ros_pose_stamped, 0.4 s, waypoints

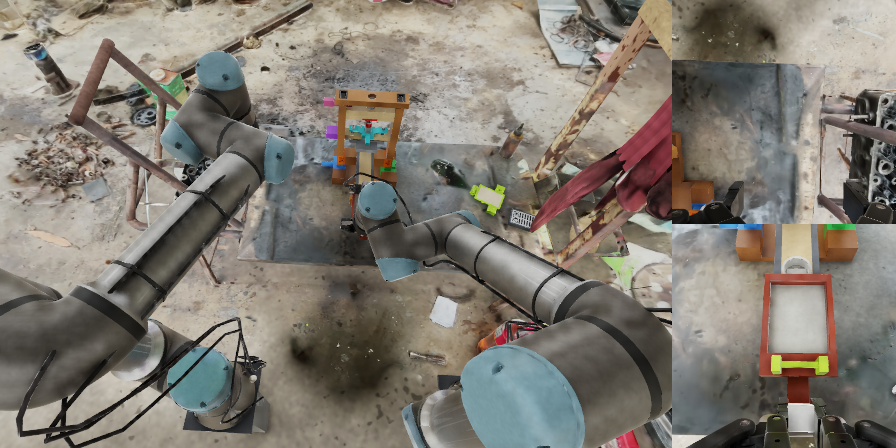R 412 -20 135, 34 0 -94, 0 -100 0, 21. L 488 270 303, 20 0 -98, -3 100 -1, 82. Camera -135 47 1015, 54 1 -84, 6 -100 2
right_pose: {position: {x: 0.4117, y: -0.0203, z: 0.1350}, orientation: {x: -0.985, y: 0.001, z: -0.172, w: 0.002}}
right_gripper: {position: 0.0211}
left_pose: {position: {x: 0.4880, y: 0.2698, z: 0.3033}, orientation: {x: -0.015, y: 0.995, z: -0.002, w: 0.102}}
left_gripper: {position: 0.0823}

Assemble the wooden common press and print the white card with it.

right_pose: {position: {x: 0.4350, y: -0.0201, z: 0.1350}, orientation: {x: -0.985, y: 0.001, z: -0.173, w: 0.002}}
right_gripper: {position: 0.0002}
left_pose: {position: {x: 0.4879, y: 0.2698, z: 0.3032}, orientation: {x: -0.015, y: 0.995, z: -0.002, w: 0.101}}
left_gripper: {position: 0.0824}
